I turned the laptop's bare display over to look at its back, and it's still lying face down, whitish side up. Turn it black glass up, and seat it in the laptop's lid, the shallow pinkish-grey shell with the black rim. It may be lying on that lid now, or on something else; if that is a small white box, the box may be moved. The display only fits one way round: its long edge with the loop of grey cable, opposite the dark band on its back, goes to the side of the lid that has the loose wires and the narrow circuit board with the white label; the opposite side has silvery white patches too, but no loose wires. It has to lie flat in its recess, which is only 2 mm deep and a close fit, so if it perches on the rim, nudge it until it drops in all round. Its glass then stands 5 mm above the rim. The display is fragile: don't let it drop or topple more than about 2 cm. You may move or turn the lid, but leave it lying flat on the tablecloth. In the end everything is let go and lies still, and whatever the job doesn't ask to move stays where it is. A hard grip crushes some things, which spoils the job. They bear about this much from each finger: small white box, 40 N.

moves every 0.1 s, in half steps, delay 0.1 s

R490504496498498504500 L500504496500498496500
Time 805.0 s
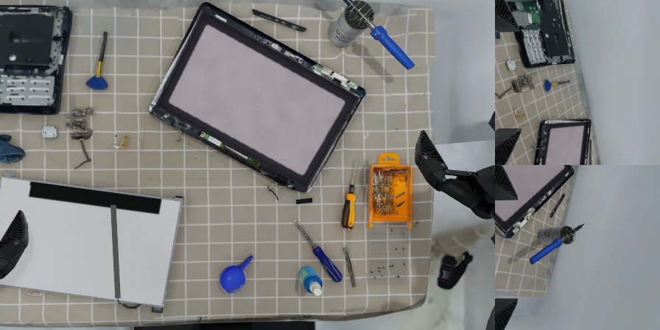C586 R587656270481559578597498524108e581643147 L420657243523560577596501471109e430618114

R478508491494498506500 L502506490500496492500
R478508491494498506500 L503508488498496492500e493472484
R474504495496496506492 L503508488498496492492e481464483
R472508493494496508492 L499510484498498492492
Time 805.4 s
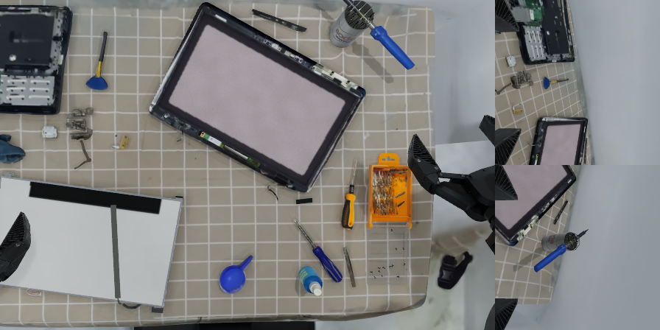C586 R584658268479562576597503525108e581643148 L421658242524558578596496474108e430616113

R470508493494496508493 L499510484498496492493
R470506493496496508500e512496501 L499510486498494492500e493468486
R470508491496496508500e512496501 L501508488500496490500e483460483
R483510487492498506500 L501514482498498490500
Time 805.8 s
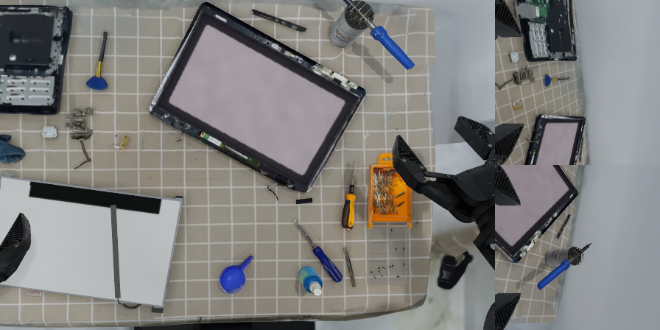C586 R578659267472563573596510528100e582643149 L421659240525557579597490477101e429611110

R478508491494496506500 L501512484498496492500
R474504495496496508494 L503510486498496492493e487468489
R472508491494496508494 L503508488498496490493e477458489
R470508491494496508495 L501514482496496492494
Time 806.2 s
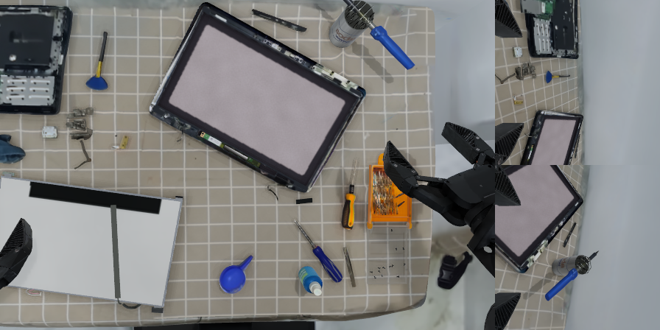C586 R574662264468565569594516529098e583643150 L421660238526555579596484479098e428605108

R470508491494496508500 L501512484498496492500
R470508493494496510500 L503510486498494490500e484466493
R470508493494496510500e506500504 L503510486498494490500e474458493
R472510491494496508500e508498502 L503514482498498490500
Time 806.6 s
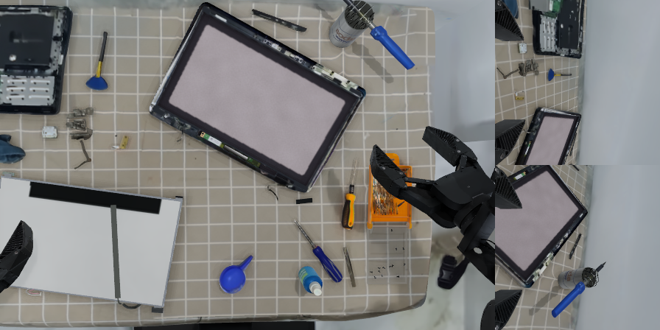C586 R567664262462566564592523531094e582644151 L421662235527554580596478483094e426600106

R488508493496498504500 L501510486498498492500
R482508493496498506493 L501508488498496492493e478468499
R474510491494498508493 L503508488498496492493e472460499
R475512489492498508494 L503514482496496492495
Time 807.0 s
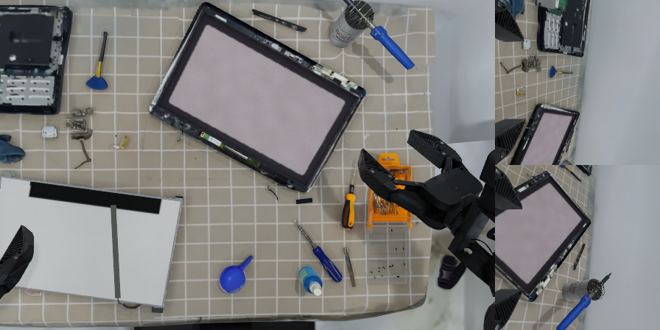C586 R563665261458567561590528532092e583644152 L421663233528552580595472485091e423595106

R481512489492498508500e536486502 L503512484498496490500
R487512489492498506500e532488504 L501510486500496490500e486474499
R486512491492498506500 L501508486500494490500e478468501
R478512491492498508500 L503512482496496490500
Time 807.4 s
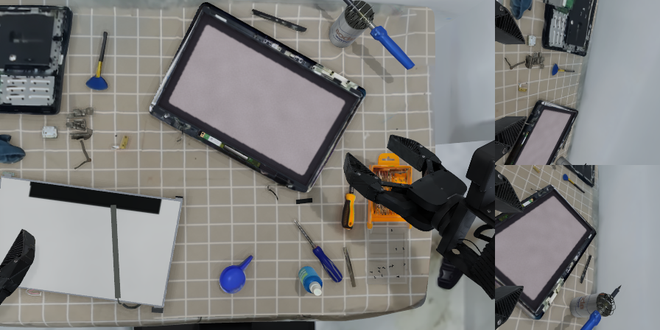C586 R557667258452567557588535532088e587642152 L422665231529550581593466487088e421591105

R482510493494498506500 L503510486498496492500
R482510491494498506494 L501508488500496492493
R478510491494496506494 L501510486498496492493e482478503
R476512491494496508495 L501510488498496492494e476474505
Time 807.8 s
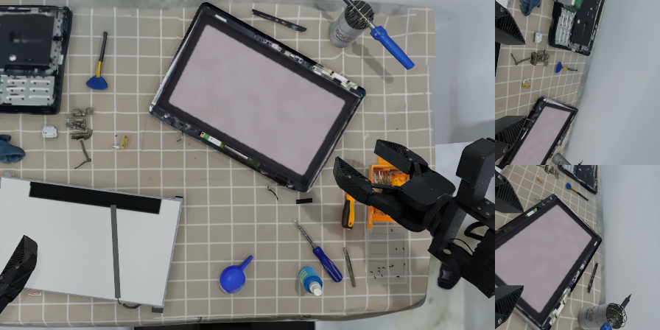C586 R553669257448567553586541532085e588642153 L422666228530549582591460490085e420589105

R474512491494496508500 L505512484498496490500
R473512489492496508500e510496502 L503510484498496490500
R473510489492496508500e514494503 L501508486498496490500e492486502
R476512491494498508500 L501508486500494490500e488484503
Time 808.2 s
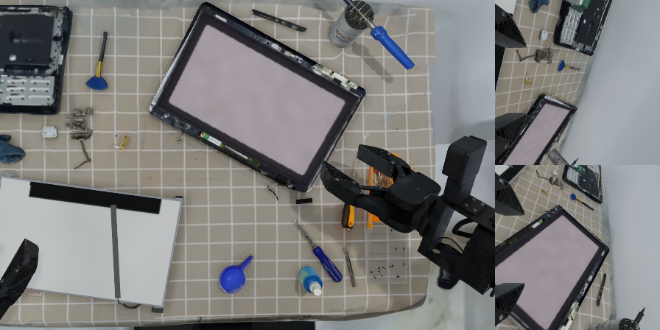C586 R547671254443567548582547532082e589642154 L423668226531547583589454493081e418586106

R480510493496498506500 L503510486498496494500
R478510491494498506493 L503510486498496492493
R474510491494496508493e522488499 L501508488498496492493
R470508491494496510494e534482496 L501510486498496490495e492492502
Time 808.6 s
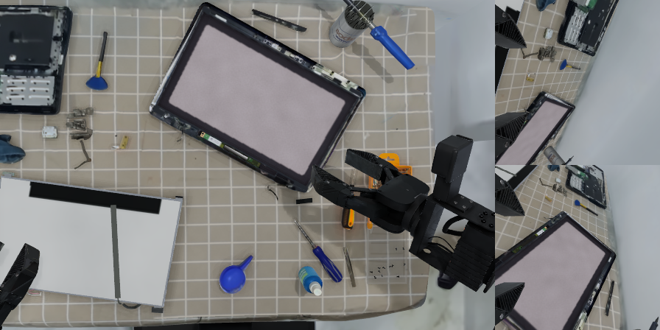C586 R543673253439566545579552531079e589642154 L423669223531546583586449496078e417584106

R477518483490496506500 L501508488500496490500e490492504
R475516487492496508500 L503510484498496490500
R474510491494496508500e524486501 L503510486498496490500
R474510491494498508500e532480500 L501510486500494492500
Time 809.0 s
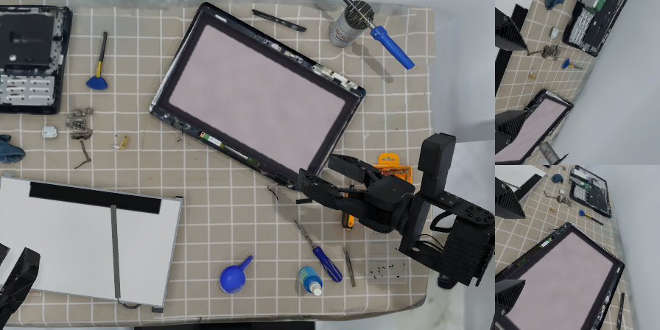C586 R537675251434564540575558531075e593640154 L423671221532544584582443498075e416583106

R481514487492496506500 L498506490500496494500
R479514487492496506493 L500506490500496492493e488492505
R476512491494496506493e526484503 L500506490500496492493e486492505
R473510489494496508495e534478502 L505512484498496490494
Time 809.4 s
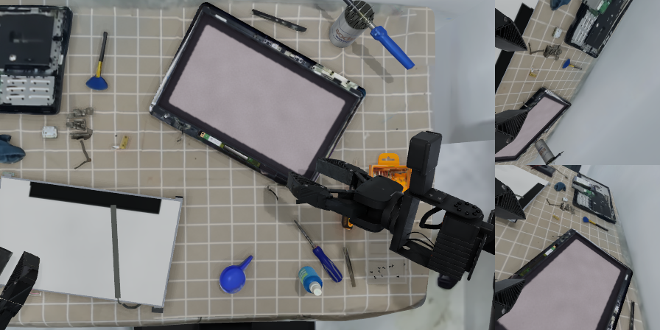C586 R533677249431562536572563529072e597638155 L423672219532541585579439500072e416583106

R477516483492496506500 L503510486498496490500
R475516485492496508500 L501508486498494490500
R473512489494496508500e516492509 L501506488500494490500
R472510491494498508500e518490509 L501508488500496490500e494498502
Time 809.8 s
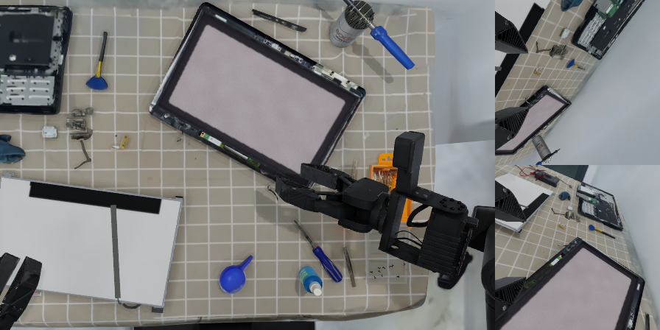C586 R528679247426560531568568528069e600636156 L424674216532540586575434503069e416583106

R479510487494496506500 L500506492500496494500e488498505
R481512489494496506493 L502508490498498494493
R476510491494496508493 L503510486498496492493
R474510491492496508494 L501510486498496490495
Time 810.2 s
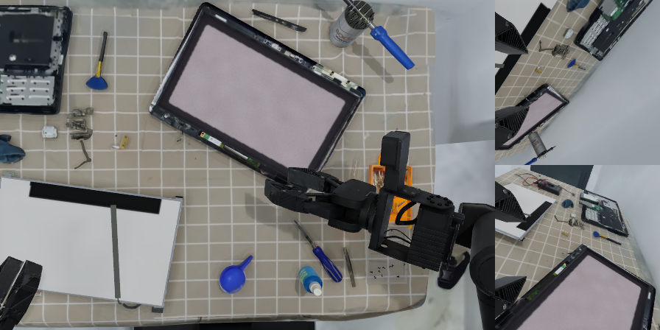C586 R523681245423558527563573526066e602635157 L424675215532538587571430505065e415583107

R472510491492496508500e501502512 L501508486498494490500
R472510491494498508500e504500510 L503508488500496490500
R475512489494496508500 L503508488500496490500
R475512487494496508500 L501510488498494490500
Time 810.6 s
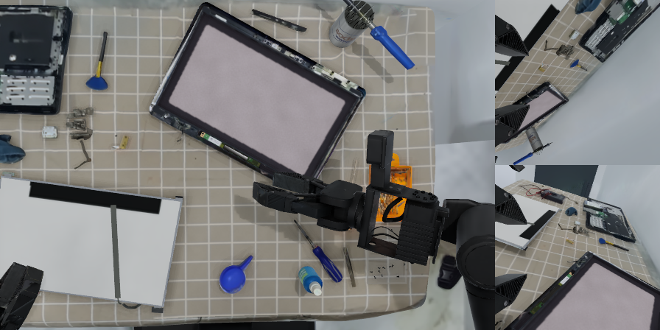C586 R517683243419554522559577524062e601636159 L424676212532536588566425507063e416584106

R480510493494498506500 L502508490498496492500
R478510491494498506494 L502508490500496492492e492500504
R474510491494496508494 L500506490500496492492e492500504
R473512487494496508500 L503508486498496492494
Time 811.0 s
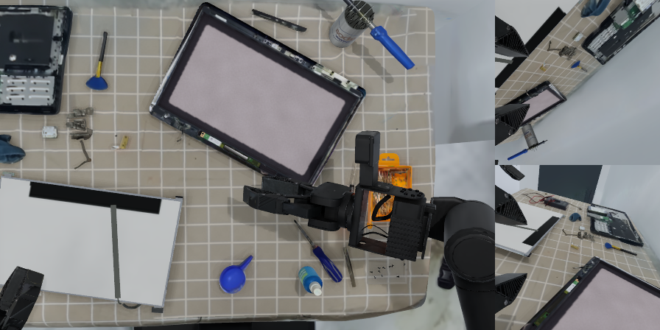C586 R513685241416551518554581521059e600638161 L424678210531534589561421509059e416584106

R475512489494496506500 L503508486498496490500
R475512489494496508500 L503510484498496490500
R475510489494496508500 L501510486500496490500
R475512489494498508500 L503510488500494490500
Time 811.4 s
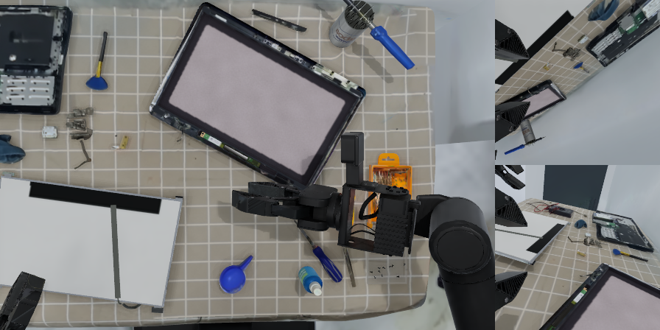C586 R508687238413548514550585519057e598639162 L425679207531533589555417511055e416585107

R480508491496498506500 L502508492500496494500
R482510491496498504500e502500508 L502506492500496492493e494502504
R480512491496498506500e500502508 L501508488498496490493e492502504
R479516485494496506500 L503510486498496490495
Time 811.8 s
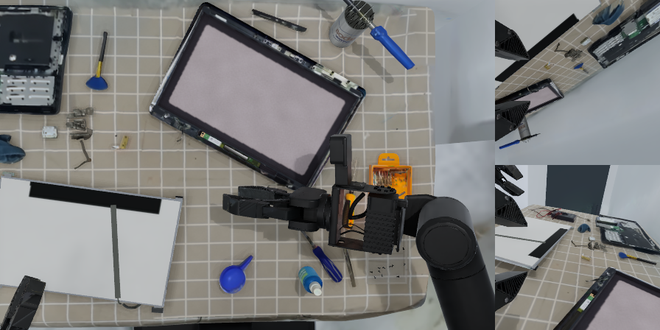C586 R504689236411544511546587517057e596640163 L425680205530531590550414513052e416586107

R479516485494498506500 L503510486500496490500
R477514487494498508500 L503508486500494490500
R477516487494498506500 L501510486498494490500
R479514489496498506500 L503508488498496490500
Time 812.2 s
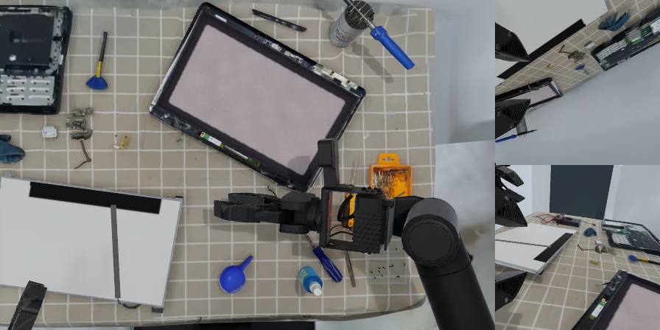C586 R500692233409541507541590514057e594642164 L425682202529529591543411515049e416587107

R479512487496496506500 L503508488500496490493
R481516485494496506500 L503510488500496490493
R479516485494498506500 L503512488498494490495
R479518485496498506500 L503510488499494488500
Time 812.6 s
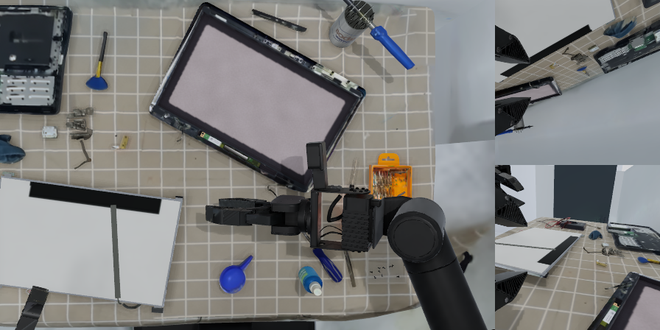C586 R496695231407537504537592511057e592643165 L425684200528527592536408516044e417588107

R479516485496498506500 L503510486501496488500e492508504
R479516487494498506500 L503512486500496490500e492508506
R481512489496498506500 L503510488500496492500
R481514489496498506494 L503512488500496490495
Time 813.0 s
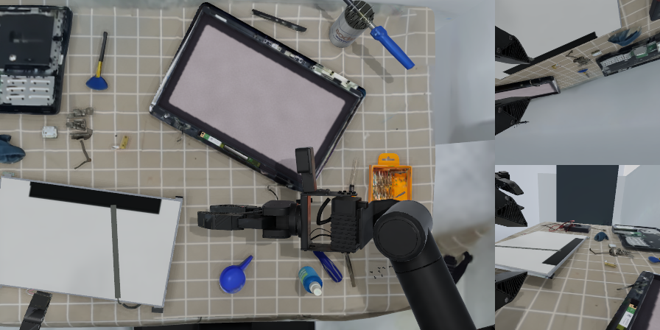C586 R492698227406533501533594508057e590644166 L426686197527525593529406517043e416589107

R481516487494496506494 L503516488498494490495
R479516485494496506500 L503518488498494490500
R479516487496498506500 L503516486501494488500
R479516485496498506500 L503518486501494488500
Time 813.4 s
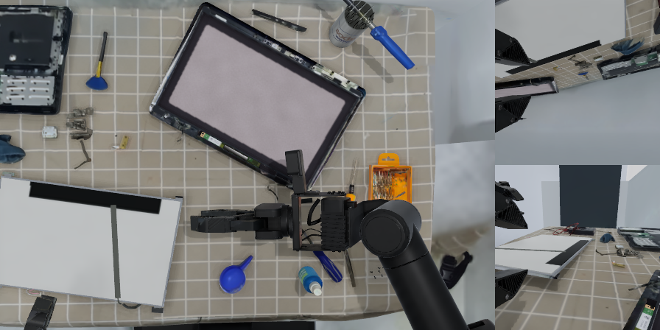C586 R488701225404529498529596505051e588645168 L426689195525524594521404519039e417592107

R479516485494498506500 L503520486499494488500
R484510491 L502512492500496492500
R490508494 L502514492500496492500
R490506496500498502500 L503522488501496488500
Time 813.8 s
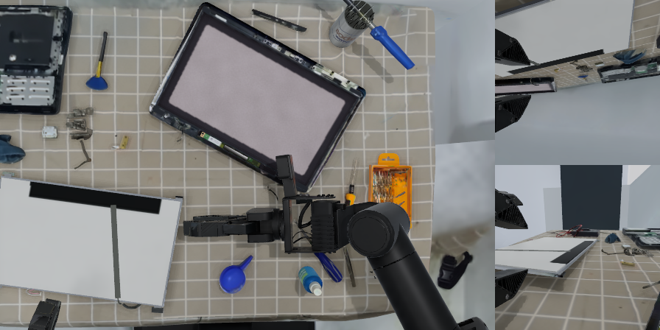C586 R484703222403526497526597503051e586646169 L426692192524522595514403519039e417595108

R488508493498498504500 L505526484499494488500
R490508496 L503526486499494488500
R490508494498498502500 L505522488501494488500
R490504494 L502520490500496490500
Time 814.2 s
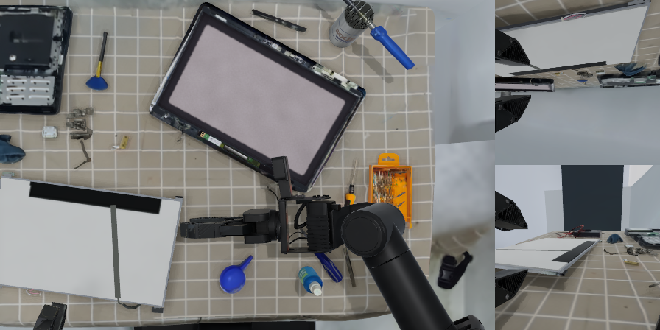C586 R483705221403524495524597502051e585647169 L427696189522520595505402520039e418599109

R494502498 L502518490500496490500
L502516492500496492500
L502516492500496492500
L502514492500496492500
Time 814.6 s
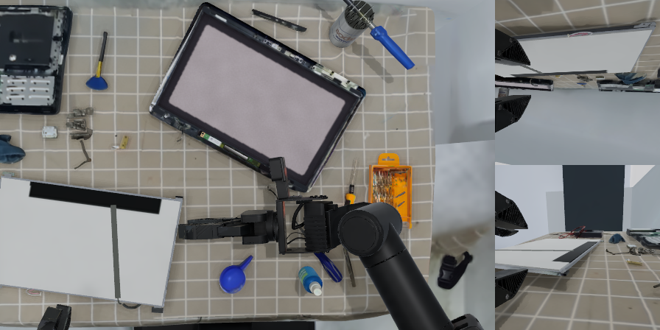C586 R482705220403524495524597501051e584647170 L427700187521519596498402520039e419603110

L502514494498496494500
L502510494498498494500
L502510494500498494500e492510508
L502510496
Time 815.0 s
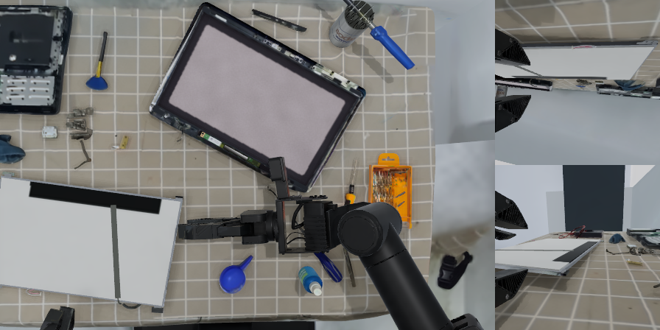C586 R482705220403524495524597502051e584647170 L428702185519519596493402520039e419605111

L504510496500498496500
L500508496
L502508496500498494500
L502506498
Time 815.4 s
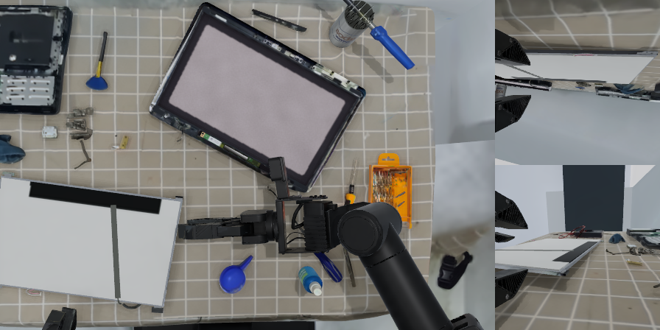C586 R482705220403524495524597502051e584647170 L428704184519518597490402520039e418607112

L502506498500498496495
L500506496500498496495
L502508496
L502510496500498496500
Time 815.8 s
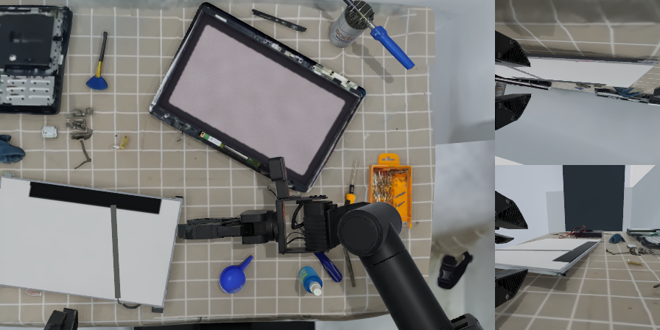C586 R482705220403524495524597502051e584647170 L428705184518517597488403520036e418608112

L502508496500496494500
L502508496
L502504498
hold
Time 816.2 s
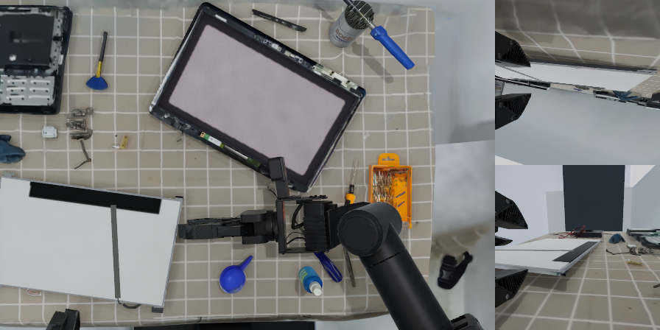C586 R482705220403524495524597502051e584647170 L428706183517517597485403520035e419610113

hold
hold
R494508496
R486516491
R478514491
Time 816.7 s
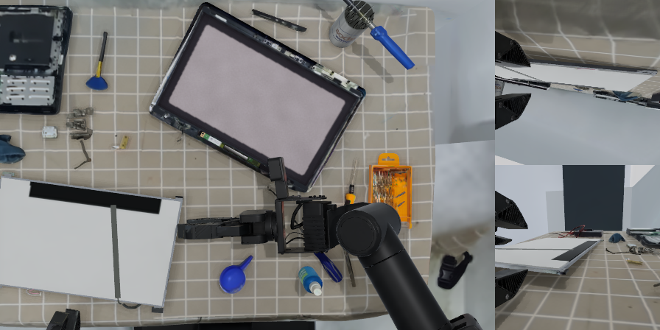C586 R481706220403524495524597502051e584647170 L428707183517517597485403520035e419610113

R476508495
R476502499
R474502499
R476502499
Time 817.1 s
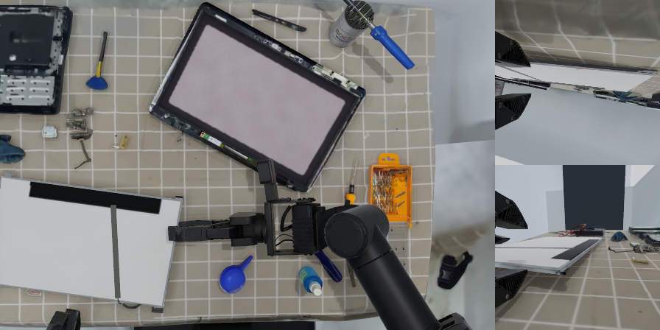C586 R476708219403523495523597502051e581648170 L428707183517517597485403520035e419610113

R478500497
R484500499
R488498499
R492494500e508498508
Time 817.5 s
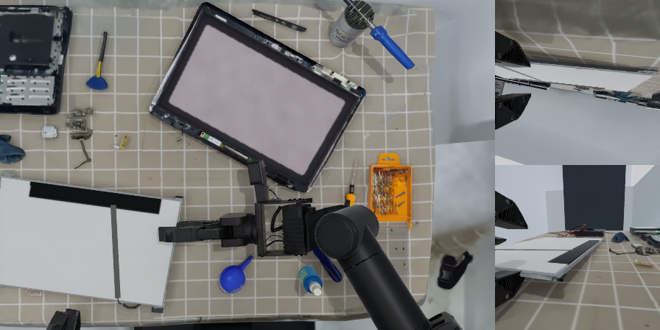C586 R472708219403524495524597502051e578649170 L428707183517517597485403520035e419610113

R494488500e512498507
R498480498
R498472500
R496466500
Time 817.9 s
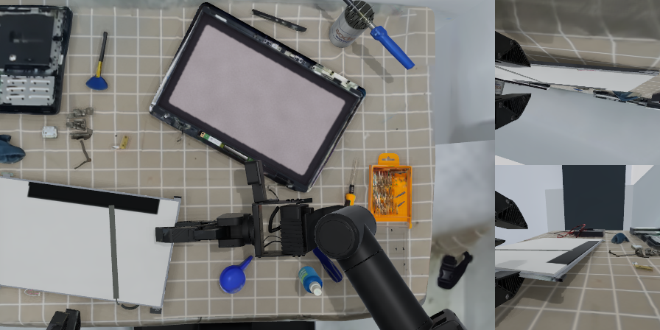C586 R471706219403524495524597502051e579649170 L428707183517517597485403520035e419610113

R496464500
R496466500
R496468500
R496474500
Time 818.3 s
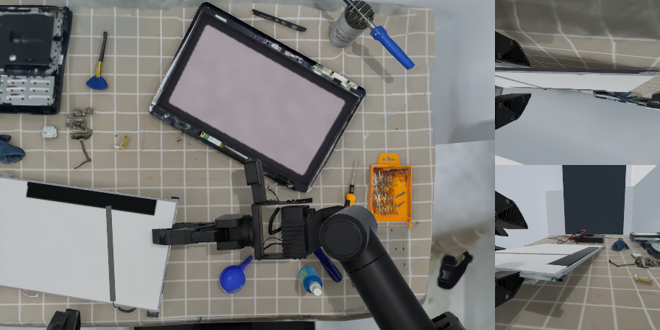C586 R471700219403525495525597502051e580648169 L428707183517517597485403520035e419610113

R496478502e510498504
R498486500e510498506
R500494498
R500494500
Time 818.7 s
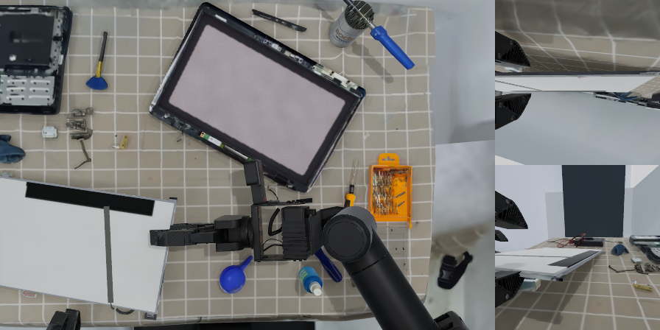C586 R470698219403524495524597501051e581648169 L428707183517517597485403520035e419610113

R500494500
R500494500
R500494500
R498496500
R500498500
R500498500
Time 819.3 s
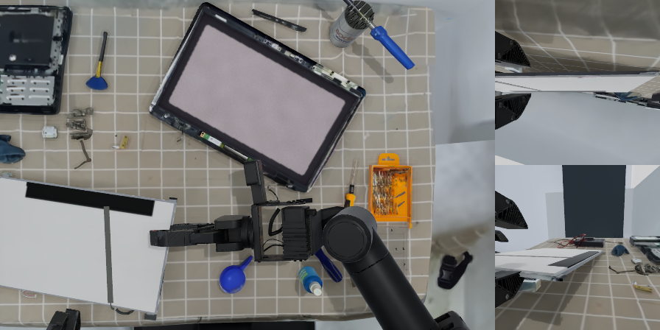C586 R470697219403524495524597502051e581648169 L428707183517517597485403520035e419610113

L500504508
L501508518
L503510526
L503506528
L503504530
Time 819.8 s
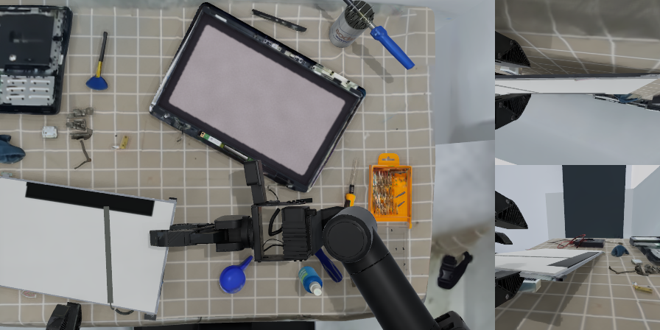C586 R470697219403524495524597502051e581648169 L428708186517517597485403520035e419612114

L503502530
L502500532
Re508498508 L503500530
Re510498510 L503498530
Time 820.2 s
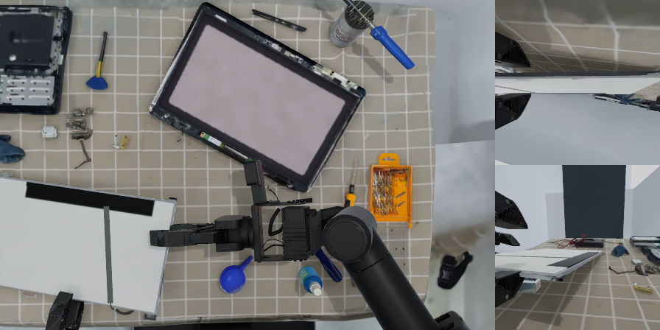C586 R470697219403523495523597501051e581648169 L429709192517517597484403520035e419613115

L503498530
L501498520
L499500514
L497502512
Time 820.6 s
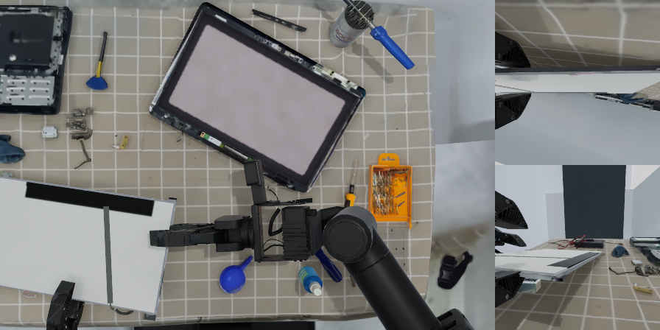C586 R470697219403524495523597502051e582648170 L430708196517517597484403520034e419614115

L498498508502500500486
L498494504502500502486
L498490502500502502478
L500484500500502500485
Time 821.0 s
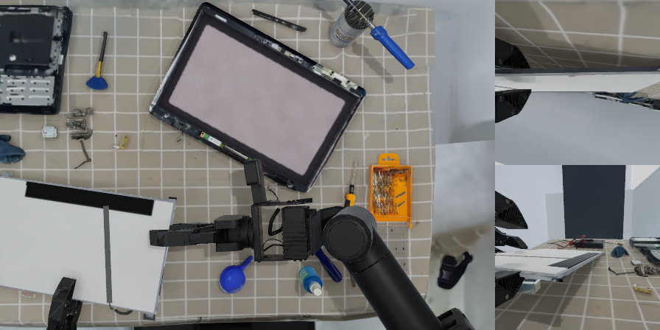C586 R470697219403523495523597502051e582648170 L430708198517516597484403519022e419614115

L500476500500500500481
L500470502500500500488
L500482498500500500491
R506496500 L500484496498500502493
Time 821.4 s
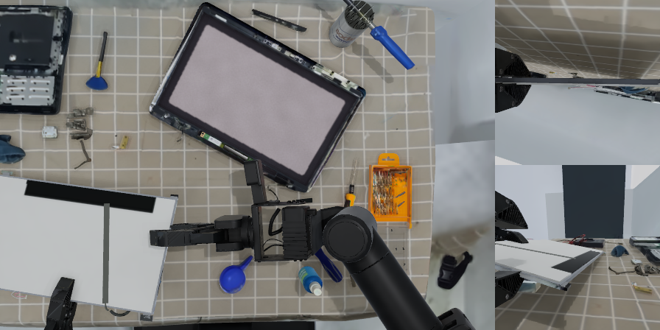C586 R470697219403524495524597502051e583647170 L430703199517515597484403518008e418610113

R514492503 L500476500498500500493
R520490503 L500468502500500500494
R516494501 L500474504
R518492501 L498474504
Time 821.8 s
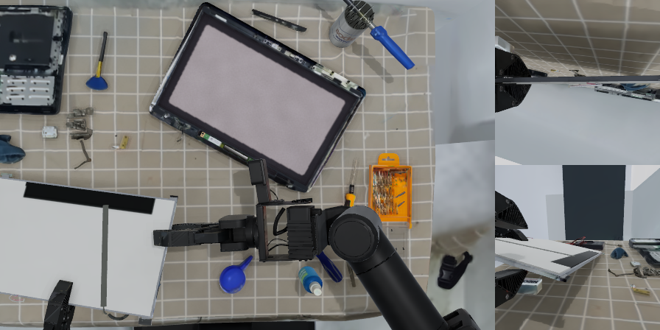C586 R472695219403523495523597502051e584647170 L430699198517517597484403520007e418606112

R524488503 L498472504
R528488505 L498470504
R528488505 L498470504
R528488503 L498470504
